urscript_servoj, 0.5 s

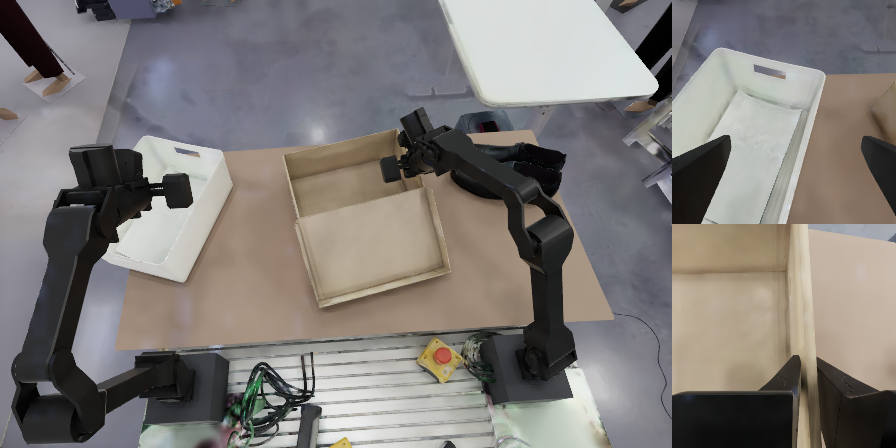R joints 26 125 106 -42 10 13, 493 -183 99, 49 5 -87, 17 -98 4, 3. L joints -1 69 73 -44 0 -1, 348 384 287, 77 -2 -64, -2 -100 1, 86. Camera -116 34 902, 49 -1 -87, -6 -100 -2
servoj([0.4608, 2.1815, 1.8474, -0.7406, 0.1760, 0.2296]) # right
rq_move(245) # right
servoj([-0.0190, 1.2053, 1.2764, -0.7722, 0.0052, -0.0104]) # left
rq_move(0) # left

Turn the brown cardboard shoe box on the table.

servoj([0.5319, 2.1083, 1.7427, -0.7633, 0.3090, 0.4801]) # right
rq_move(255) # right
